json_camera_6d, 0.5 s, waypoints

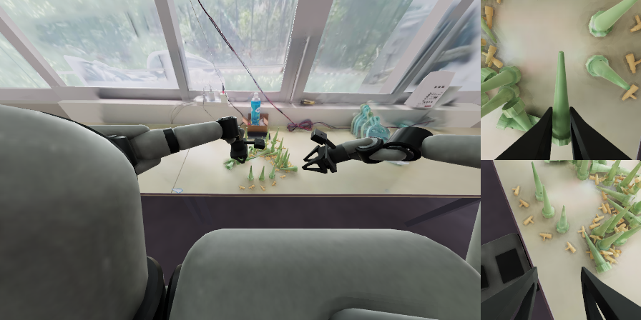R 254 14 520, -62 31 72, 42 -65 64, 43. L 10 0 630, 20 63 75, -2 77 -64, 17. Base. Camera 531, 0 -70 -71
{"right": {"position": [0.254, 0.014, 0.520], "rotation": [-0.665, -0.697, -0.267, 0.422, -0.646, 0.636], "gripper": 0.043}, "left": {"position": [0.010, 0.000, 0.630], "rotation": [0.980, -0.115, -0.165, -0.017, 0.771, -0.637], "gripper": 0.017}, "base": [0.000, 0.000, 0.000]}

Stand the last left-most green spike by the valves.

{"right": {"position": [0.255, 0.014, 0.520], "rotation": [-0.665, -0.697, -0.267, 0.423, -0.646, 0.635], "gripper": 0.044}, "left": {"position": [0.004, 0.021, 0.612], "rotation": [0.745, -0.491, -0.453, 0.116, 0.763, -0.636], "gripper": 0.012}, "base": [0.000, 0.000, 0.000]}
